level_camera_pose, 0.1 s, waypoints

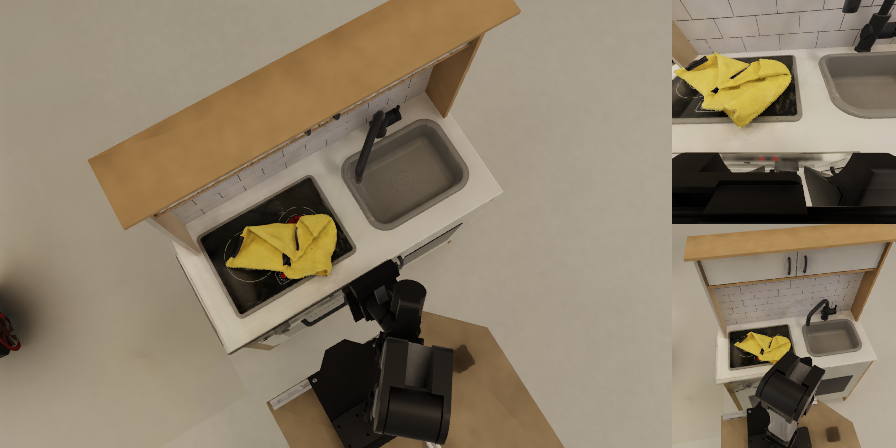R 57 1219 148, -45 58 68, 86 6 51, 59. Camera 1182, 0 97 23, 100 0 0
R514805287455558568586506551059

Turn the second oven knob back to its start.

R516805288443556560582532548059
